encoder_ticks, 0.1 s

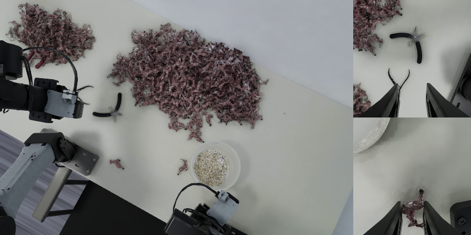R joints 88 73 31 -53 11 98, 39 -164 20, 20 -9 -98, -16 -99 5, 28. L joints 29 52 46 -79 21 101, 139 316 134, 24 -28 -93, -94 -32 -14, 35. Camera 152 6 753, 13 6 -99, 45 -89 0
3049,2877,2404,1447,2178,3158,28,2375,2639,2566,1148,2290,3192,35

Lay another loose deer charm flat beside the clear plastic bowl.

3051,2879,2405,1445,2179,3164,23,2375,2639,2566,1148,2290,3192,37
